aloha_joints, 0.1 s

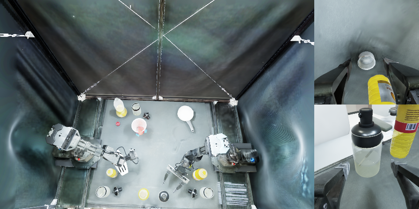R joints 3 27 49 -53 -74 10, -196 -84 69, -81 57 -14, 57 82 0, 67. L joints -16 0 46 0 44 -47, -73 223 21, 0 1 -100, -86 -50 -1, 53. Camera -221 8 1250, 44 -1 -90, 3 -100 2
[-0.271, 0.003, 0.807, 0.004, 0.772, -0.819, 0.78, 0.060, 0.476, 0.855, -0.927, -1.288, 0.179, 1.00]

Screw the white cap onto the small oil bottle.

[-0.268, 0.001, 0.811, 0.005, 0.771, -0.817, 0.20, 0.060, 0.476, 0.855, -0.927, -1.288, 0.179, 1.00]
